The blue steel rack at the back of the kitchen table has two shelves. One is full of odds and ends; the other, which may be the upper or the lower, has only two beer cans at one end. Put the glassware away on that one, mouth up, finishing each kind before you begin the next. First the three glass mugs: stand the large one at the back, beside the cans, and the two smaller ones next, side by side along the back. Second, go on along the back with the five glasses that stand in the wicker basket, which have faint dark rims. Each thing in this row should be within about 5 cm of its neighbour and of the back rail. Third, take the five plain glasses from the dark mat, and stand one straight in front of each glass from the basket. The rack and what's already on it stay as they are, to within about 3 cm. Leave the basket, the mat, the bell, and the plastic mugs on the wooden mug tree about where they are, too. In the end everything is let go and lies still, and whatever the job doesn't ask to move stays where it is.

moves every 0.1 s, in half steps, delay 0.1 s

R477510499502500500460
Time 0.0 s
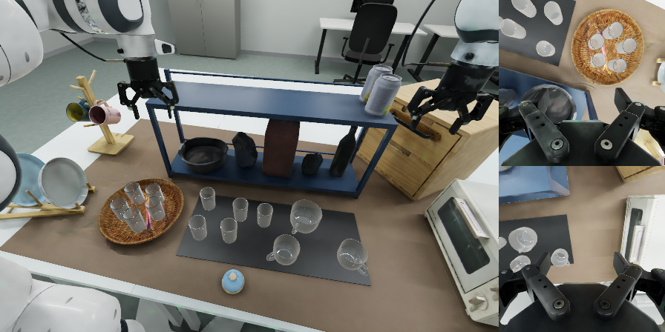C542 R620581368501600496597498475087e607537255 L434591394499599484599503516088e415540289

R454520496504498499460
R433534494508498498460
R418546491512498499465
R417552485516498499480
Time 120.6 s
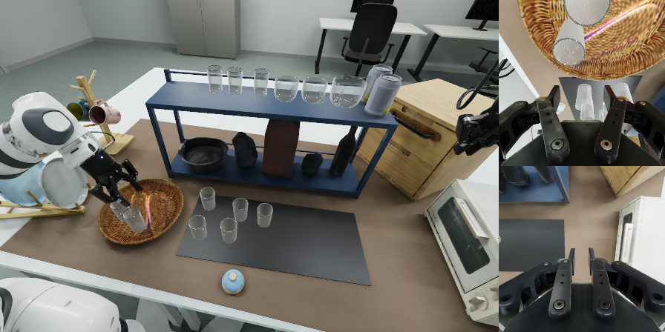C542 R623577346504597526599500485021e605539213 L416641360549586484476496403062e400542259

L484528481511506502500
L485526485511506502500
L485524485513504501500
L485526485513504503500
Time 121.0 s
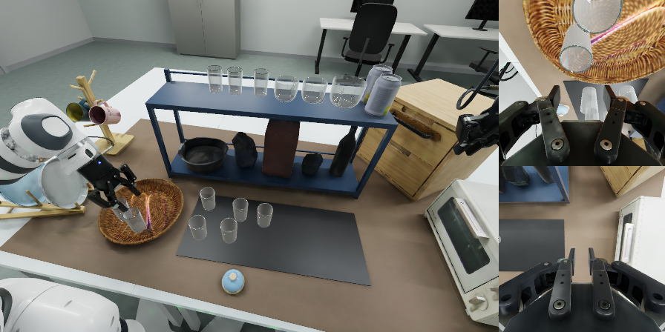C542 R623577346504597526599500485021e605539213 L415644358549585483475495403062e400542259

L485526485513504503500
L485524485511504504500
L487520488511504502500
L490516492511504502500
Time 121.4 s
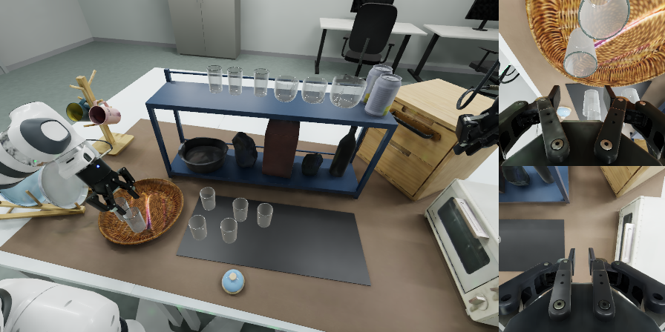C542 R623577346504597526599500485021e605539213 L414645356549585483474496403062e399542258

L491514496511504502500
L491512496511502504500
L491512496511502504500
L495510495511502502500
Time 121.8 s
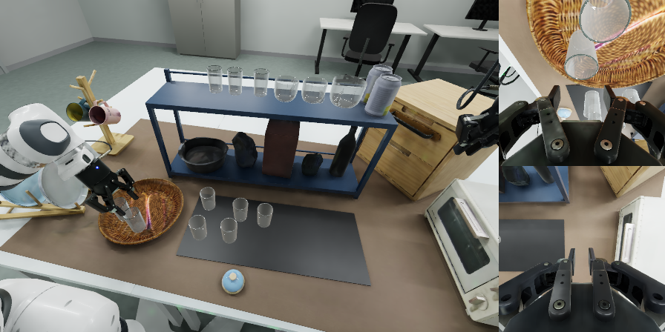C542 R623577346504597526599500485021e605539213 L413646356549586484474497404062e399542257

L499506494506502501500
hold
hold
hold
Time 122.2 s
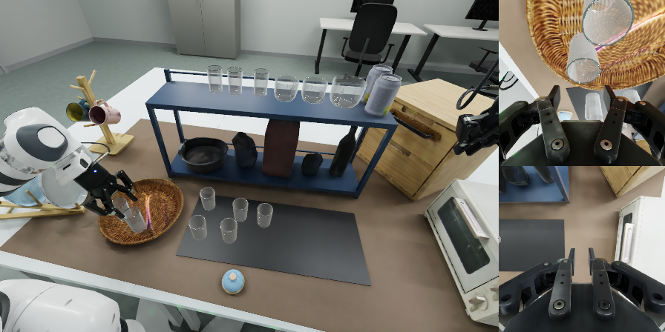C542 R623577346504597526599500485021e605539213 L413647355549586487473500404062e399543255

hold
hold
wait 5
L498512502500500500508
L499524504500500500508
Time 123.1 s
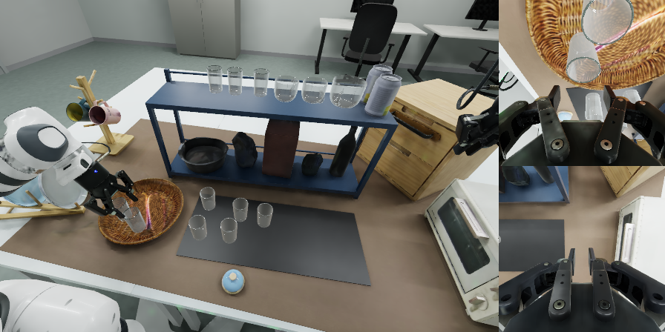C542 R623577346504597526599500485021e605539213 L413647355548587487473500404062e400543255

L499540504500500500507
L500550502
L502542500
L504538501
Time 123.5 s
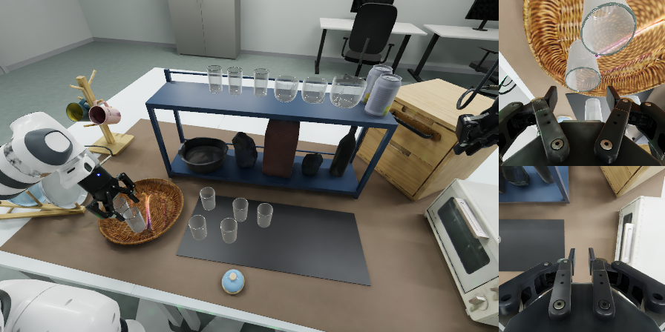C542 R623577346504597526599500485021e605539213 L412653356547587486473499404069e400542258

L507530503
L507526503
L509524504
L511522504
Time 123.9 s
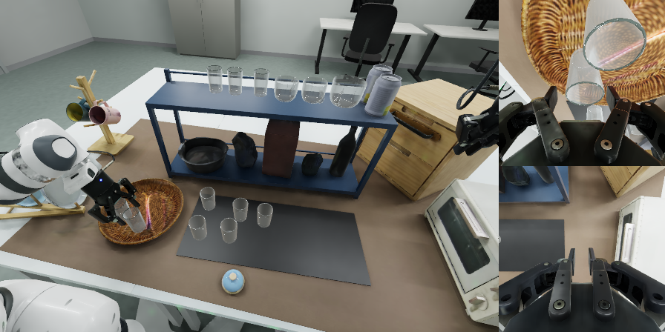C542 R623577346504597526599500485021e605539213 L411657355546588485473498404069e400541261

L513520505503500493500
L515520505503498493500
L515518505503498493500
L516514507503500493500
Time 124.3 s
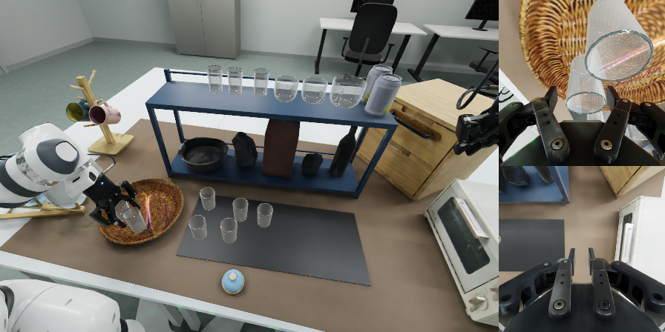C542 R623577346504597526599500485021e605539213 L411660355546588486473498404069e400541263

L516508507503500493500
L516502507503500493500
L518500506503500493500
L518498506503498493500
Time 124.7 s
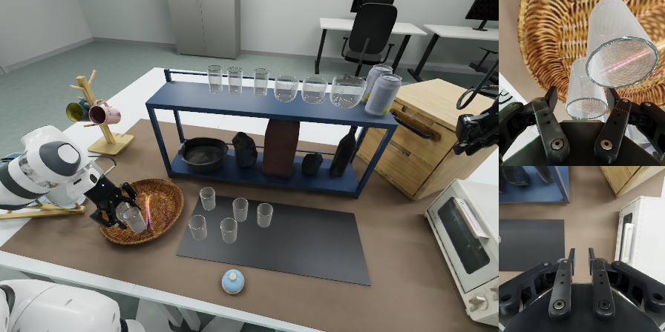C542 R623577346504597526599500485021e605539213 L410661355546588485472498404069e400541264

L518498506503498493500
L513500505
L509500504
L504500501
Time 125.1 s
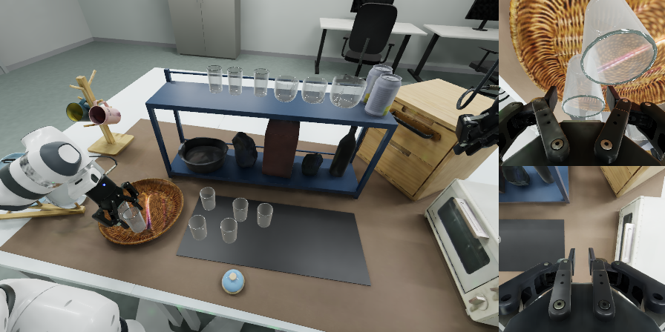C542 R623577346504597526599500485021e605539213 L412661356548587487473500404069e400541264

hold
hold
hold
L500500500500500500460
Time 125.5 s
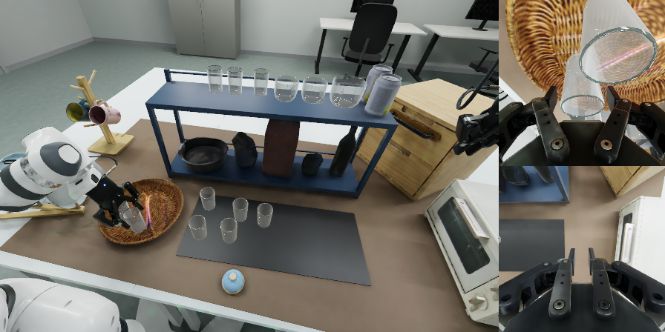C542 R623577346504597526599500485021e605539213 L413661356548587487473500404069e400541264

L500500500500500500460
L500500500500500500460
L500500500500500500460
L500500500500500500460
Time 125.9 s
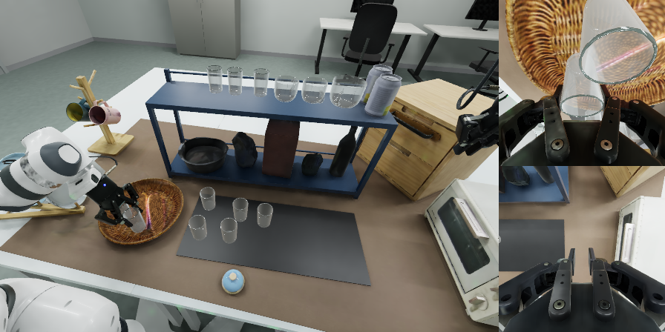C542 R623577346504597526599500485021e605539213 L413661356548587487473500404051e400541264

L500500500500500500460
L500500500500500500460
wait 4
L500484500
L500468500
L500442500
L500416498
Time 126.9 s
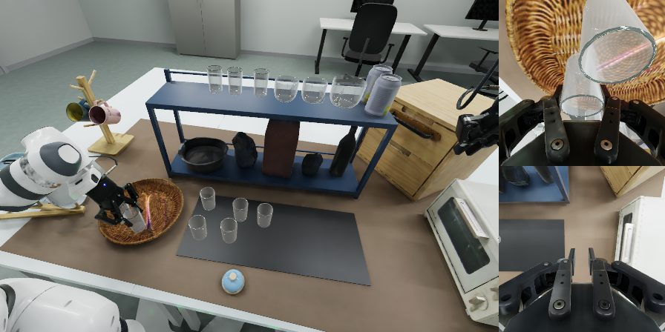C542 R623577346504597526599500485021e605539213 L413660356549587488473501404051e399541263

L499422496
L494440493
L492462490495498505490
L489476486493500506490
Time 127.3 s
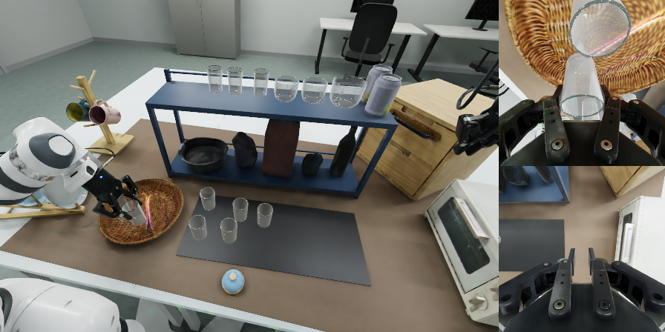C542 R623577346504597526599500485021e605539213 L414653358550586490473504404051e399542259

L489482486491500506490
L488484484491500506490
L488484490493498506490
L491488494
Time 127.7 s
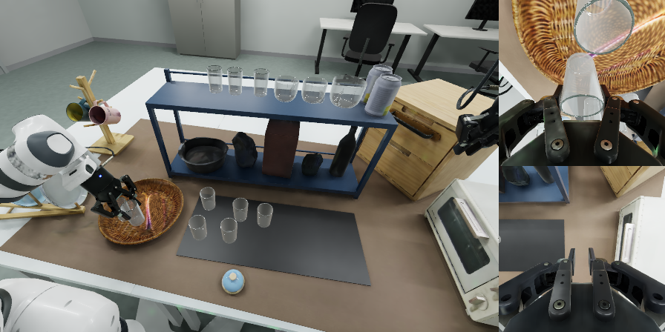C542 R623577346504597526599500485021e605539213 L413651356549586487472501404051e399542258

L495492497
hold
hold
hold
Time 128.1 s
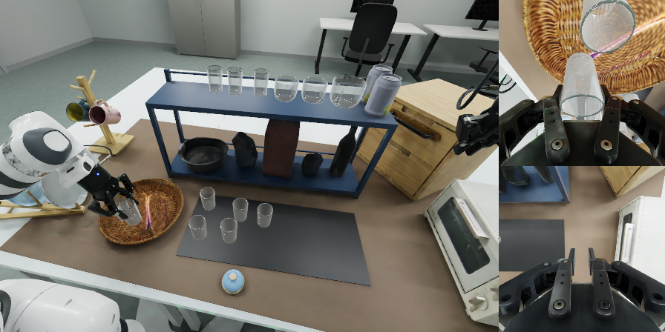C542 R623577346504597526599500485021e605539213 L412650356548587487473500404051e400542257

hold
L507486513500498500490
L514468526500496500490
L521444542500488500490
L531426557502482500490
L539418565502474500490
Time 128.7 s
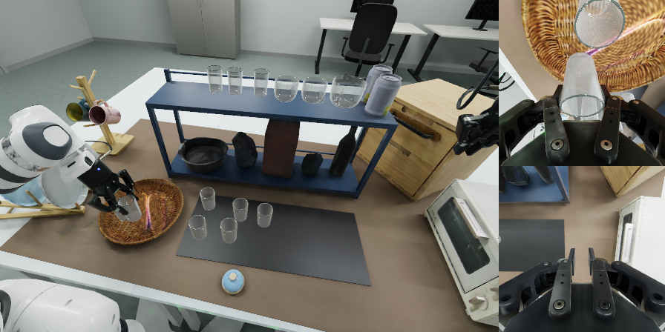C542 R623577346504597526599500485021e605539213 L413645360546588488477499403051e400542257

L543414567502470498490
L545416566501468496490
L547418566501468496490
L547418566501466496490
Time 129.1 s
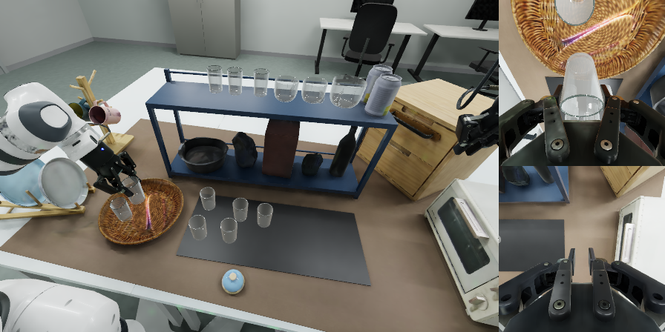C542 R623577346504597526599500485021e605539213 L417633369546589497493500400051e401542256

L547416568499464496490
L550410569501462496490
L550406573501462496490
L551400575501460496490
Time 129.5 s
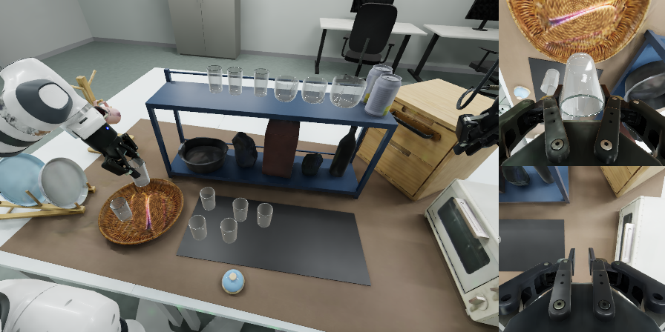C542 R623577346504597526599500485021e605539213 L422620377545589505511500401051e403542255

L551396577501460496490
L551390577502458498490
L554386579502458498490
L554382579499458496490
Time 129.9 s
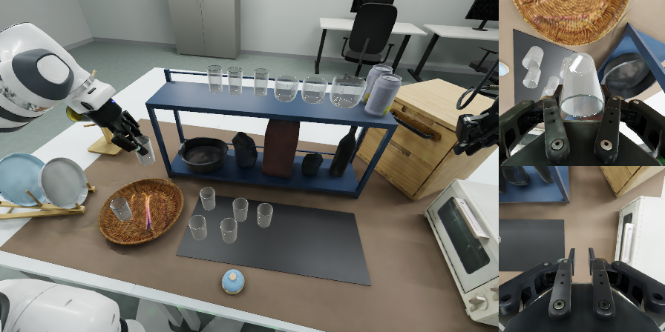C542 R623577346504597526599500485021e605539213 L429603386541590515531501405051e405542256

L554380580499458496490
L548390582497458497490
L546400582497460497490
L538418584496462499490
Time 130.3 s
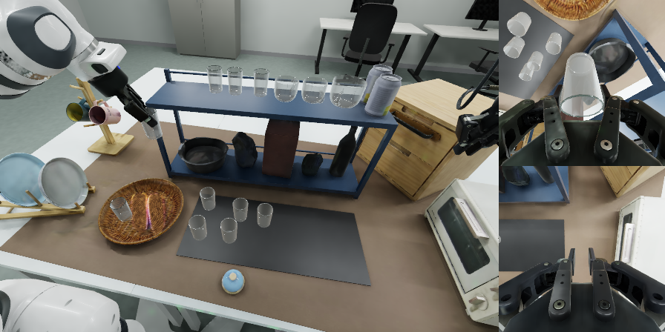C542 R623577346504597526599500485021e605539213 L437584394538589525551502414051e407541258

L533432587496464499490
L530444594496464499490
L529452598496464499490
L531460606498462498490
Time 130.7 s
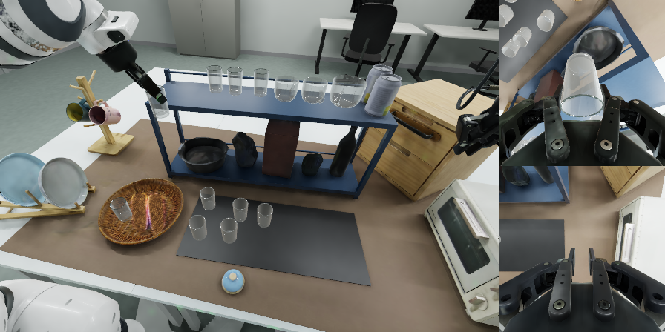C542 R623577346504597526599500485021e605539213 L442573403534589531566501425051e410540265

L532466614500462498490
L532472622502460498490
L531478628503460497490
L533486634505460497490
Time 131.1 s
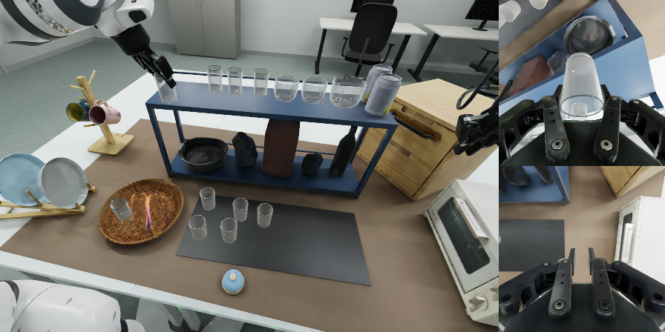C542 R623577346504597526599500485021e605539213 L446567415526589537582500442051e413539276

L533490636505460497490
L533498636505462497490
L534502638507462496490
L532510632507464496490
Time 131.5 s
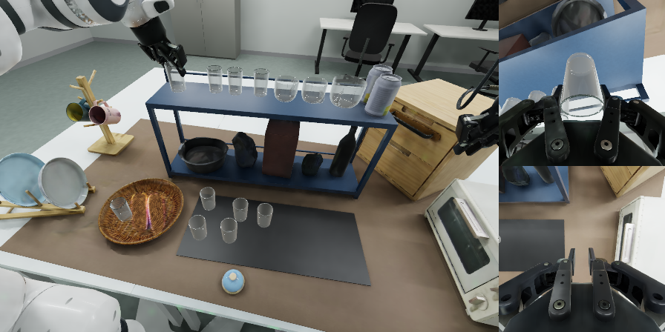C542 R623577346504597526599500485021e605539213 L450566428519589542591501457051e415539285

L530516622507468496490
L528516600507476494490
L525522587507482494490
L524524573505486497490
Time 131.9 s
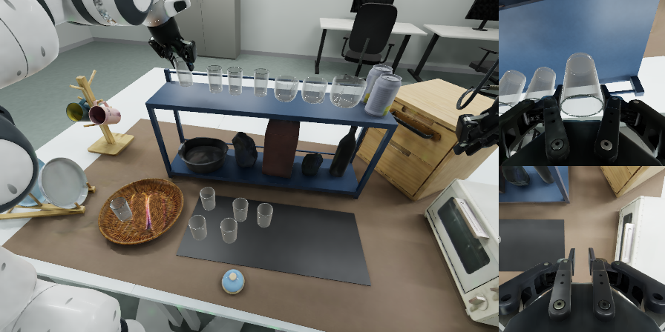C542 R623577346504597526599500485021e605539213 L452568440512588546596501473051e418541296

L522524563505490497490
L522528555505494497490
L522528546505496497490
L519530543506498499490
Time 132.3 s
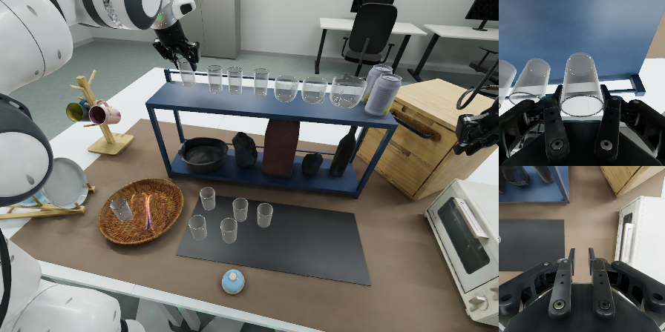C542 R623577346504597526599500485021e605539213 L453570443511588546597500477051e418542299

L520530537
L519532533
L518532529
L518532527
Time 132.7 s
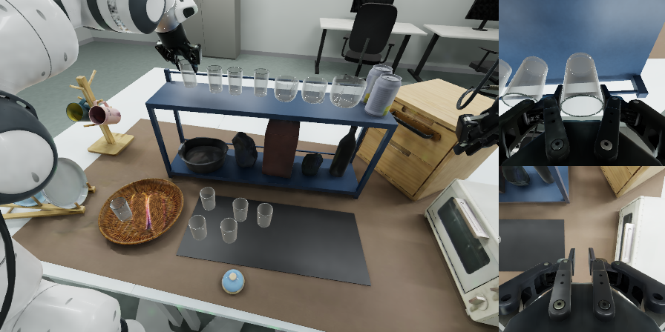C542 R623577346504597526599500485021e605539213 L453571445510588547598500478051e418542300

L517530523
L517526521
L517524521
L515522521
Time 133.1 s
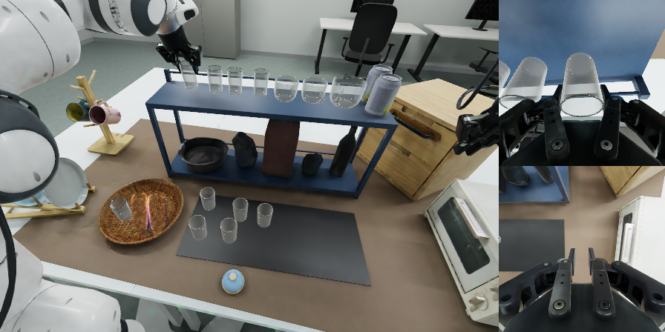C542 R623577346504597526599500485021e605539213 L453572445510588547598500478051e419542301

L515522521
L512520518
L509514512
L502506508
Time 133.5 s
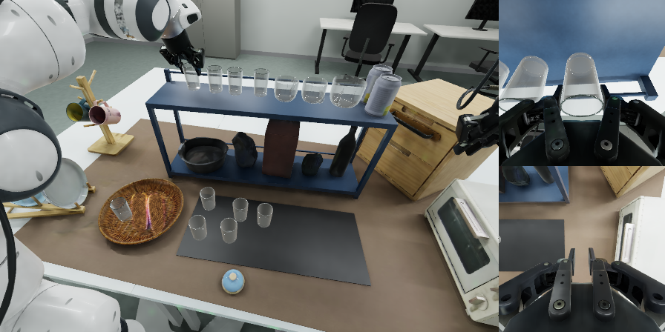C542 R623577346504597526599500485021e605539213 L455575448511587548597500477051e419543301

hold
L496496499
L498496498
L500496498
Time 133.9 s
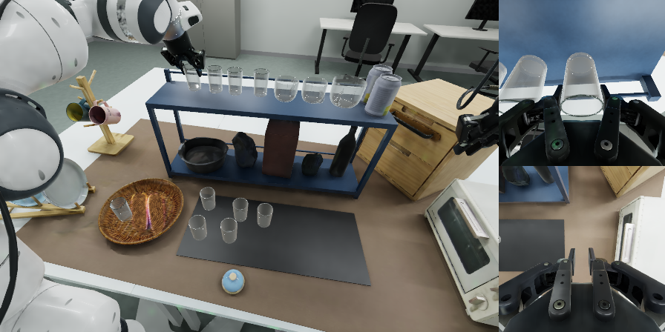C542 R623577346504597526599500485021e605539213 L455576448511587549597500477051e419543302

L500496498
L500496498
L500496498
L500496498
L500496498
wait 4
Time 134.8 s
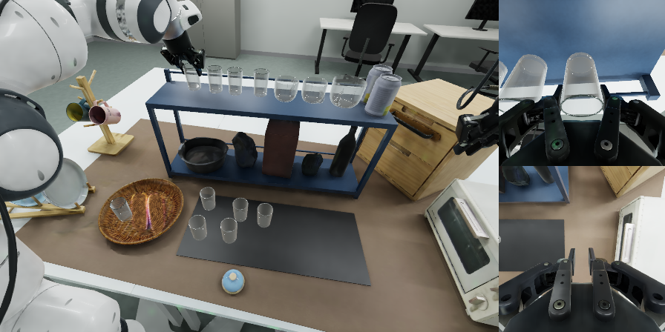C542 R623577346504597526599500485021e605539213 L455575448511587549597500477051e419543302

hold
hold
L500502498500500500514
L500502498500500500511
L500502498500500500511
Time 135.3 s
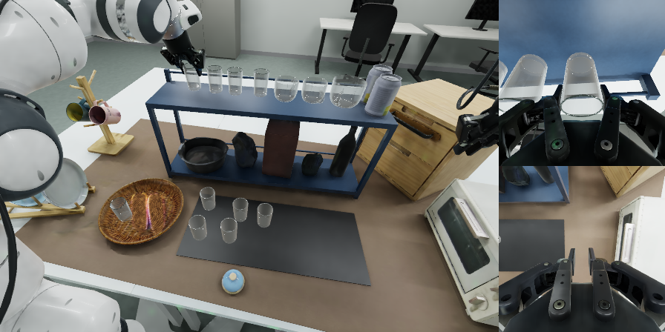C542 R623577346504597526599500485021e605539213 L455575448511587549597500477054e419543301

L500502498500500500508
hold
L500504500
L500504500
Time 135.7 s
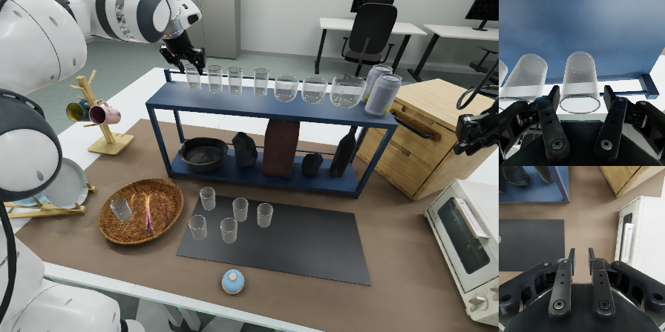C542 R623577346504597526599500485021e605539213 L455575448511586549597500477062e419542301

L500504500
L500504500
L500504500
L500504500
L497496484
L494488471
L488480453498500500500
L483474438496502501500
L471482422490510502500
L460492410486516503500
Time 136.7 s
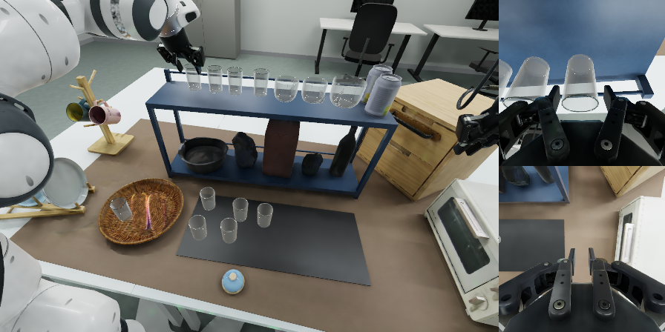C542 R623577346504597526599500485021e605539213 L453572443510587549597501477062e418541297

L453508406484526501500
L449520405484532501500
L447528407484536501500
L445534407484538501500
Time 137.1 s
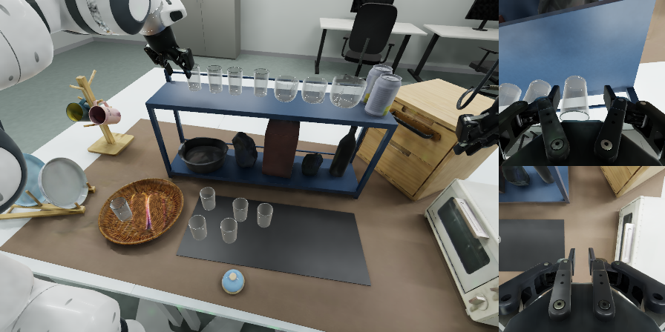C542 R623577346504597526599500485021e605539213 L446573432513590541594502465062e416540289

L448536409486540503500
L448536411488540503500
L451538412490540502500
L453540414490540500500
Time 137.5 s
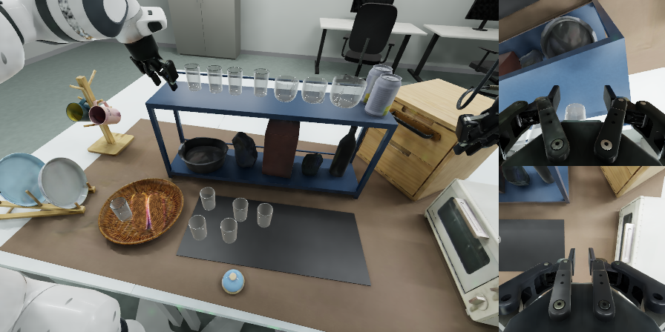C542 R623577346504597526599500485021e605539213 L437579421517593532586502449062e413539282

L453544416492540500500
L454548420492538500500
L457552423495538497500
L459554425497536497500
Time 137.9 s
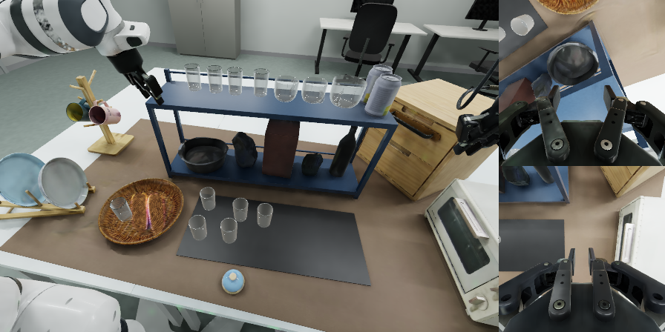C542 R623577346504597526599500485021e605539213 L429586411519595525576502435062e411539275

L460558429499536494500
L461560433501534494500
L465562440504532491500
L468564446506530491500
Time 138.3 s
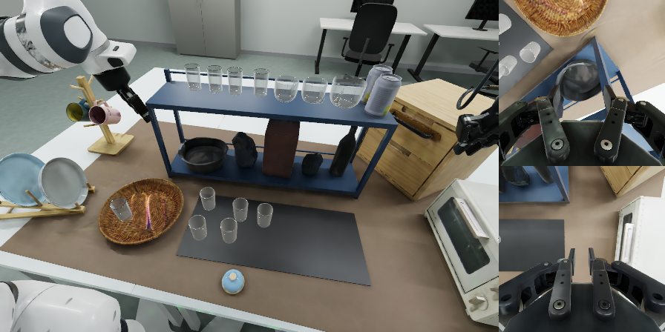C542 R623577346504597526599500485021e605539213 L421596402524595519564500423062e409539269

L469566451510528490500
L470568455510526490500
L472566455510524490500
L472566455510524490500
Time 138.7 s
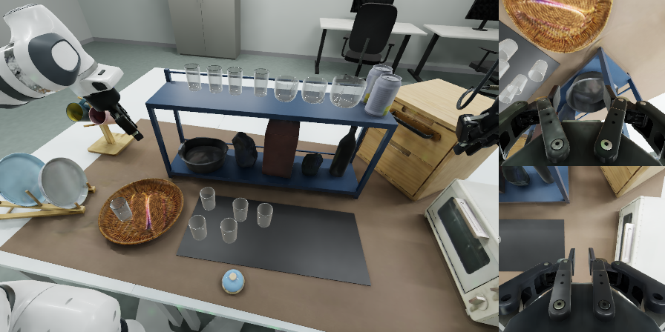C542 R623577346504597526599500485021e605539213 L416608395529594517554499416062e406540264

L474564454510524490500
L473562452510524490500
L473562452510524490500
L473560452510522490500
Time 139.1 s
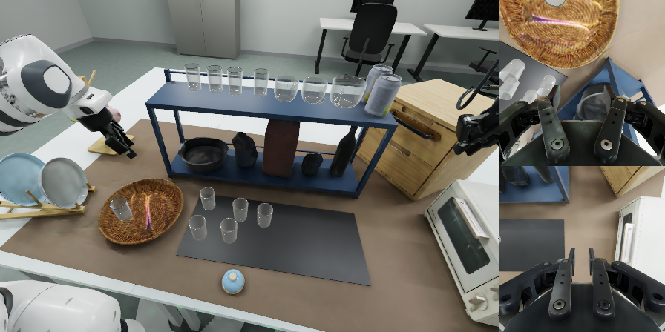C542 R623577346504597526599500485021e605539213 L410619388534593514543498410062e404541261

L476560454509522492500
L476558454509522492500
L474558454509520494500
L472558455509518494500
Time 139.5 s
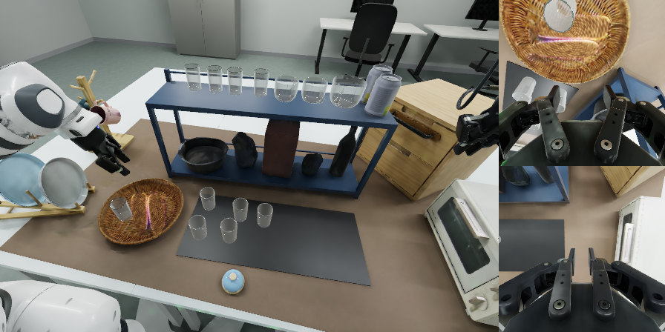C542 R623577346504597526599500485021e605539213 L406632380538592510532497405062e402541259

L468556456509516496500
L468550458509514496500
L472538467508510498500
L474530473508508500500
